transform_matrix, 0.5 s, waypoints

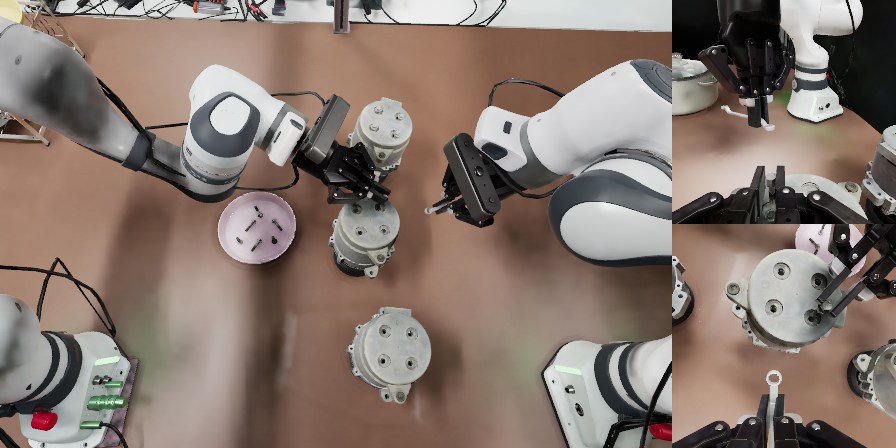R 280 -179 230, 2 37 -93, 93 33 15, 7. L 299 -66 234, -37 -85 -37, -93 37 8, 13. Camera -2 20 838, 37 -1 -93, 2 -100 2
right matrix: -0.365 0.931 0.023 0.280 0.869 0.332 0.367 -0.179 0.334 0.154 -0.930 0.230; gripper: 0.007
left matrix: -0.065 -0.926 -0.372 0.299 -0.375 0.368 -0.851 -0.066 0.925 0.085 -0.371 0.234; gripper: 0.013

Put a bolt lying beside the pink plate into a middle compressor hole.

right matrix: -0.363 0.931 0.025 0.280 0.868 0.329 0.371 -0.179 0.337 0.157 -0.928 0.229; gripper: 0.000
left matrix: -0.074 -0.926 -0.371 0.301 -0.380 0.370 -0.848 -0.064 0.922 0.078 -0.379 0.224; gripper: 0.000
